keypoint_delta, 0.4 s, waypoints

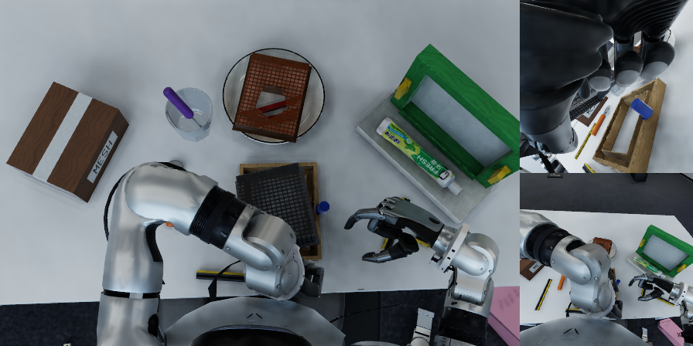R 150 828 110, -84 37 -40, 48 15 -87, 43, tips 4 -66 139, 2 -122 137, 13 -74 87, 27 -78 83, 40 -81 75. L 49 808 106, 24 55 80, 12 80 -59, 21, tips -3 77 133, -5 112 132, 5 79 82, 19 82 79, 34 82 75. Camera 947, 0 97 25, 100 0 0

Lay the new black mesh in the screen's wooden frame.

R500500500498500504502501496t500499500i500501500 L496553505513470518526501489t500500500
